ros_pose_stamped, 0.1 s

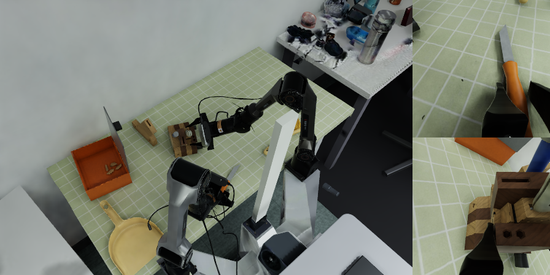R 346 -36 91, 64 56 -52, 75 -33 57, 64. L 116 1 17, 26 -73 -64, -94 -33 0, 36. Camera -321 443 1147, 47 -39 -79, -64 -77 0
right_pose: {position: {x: 0.3465, y: -0.0363, z: 0.0911}, orientation: {x: 0.652, y: 0.579, z: 0.489, w: 0.005}}
right_gripper: {position: 0.0639}
left_pose: {position: {x: 0.1165, y: 0.0013, z: 0.0167}, orientation: {x: 0.738, y: -0.524, z: 0.349, w: 0.245}}
left_gripper: {position: 0.0363}

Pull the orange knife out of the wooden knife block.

right_pose: {position: {x: 0.3464, y: -0.0364, z: 0.0909}, orientation: {x: 0.653, y: 0.579, z: 0.489, w: 0.005}}
right_gripper: {position: 0.0526}
left_pose: {position: {x: 0.1142, y: 0.0050, z: 0.0176}, orientation: {x: 0.738, y: -0.524, z: 0.347, w: 0.245}}
left_gripper: {position: 0.0367}
